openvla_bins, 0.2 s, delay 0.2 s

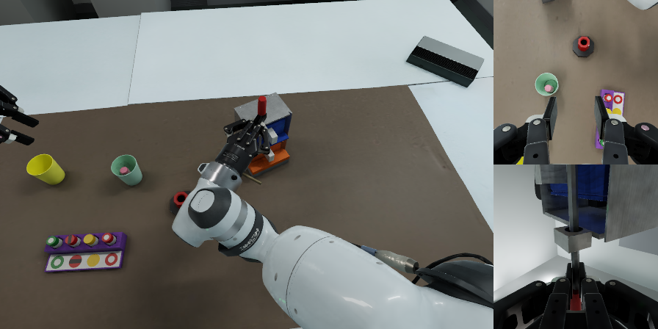R 37 -120 700, 50 -80 33, -86 -44 25, 9. L -419 -64 526, 49 37 79, 18 85 -50, 42. Camera 810, 0 -51 -86

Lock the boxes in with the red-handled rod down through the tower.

128 128 128 128 128 128 0 128 128 128 128 128 128 120
